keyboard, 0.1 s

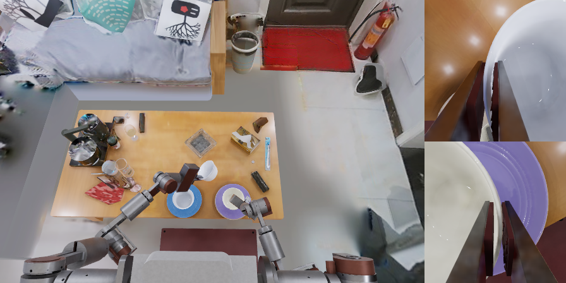R 138 1459 336, 0 95 31, 80 19 -57, 5. L -88 1415 476, 60 76 26, 47 -59 66, 5. Camera 1547, -1 90 44, 100 2 0

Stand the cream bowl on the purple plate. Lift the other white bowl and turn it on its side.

R> x5 L> x5
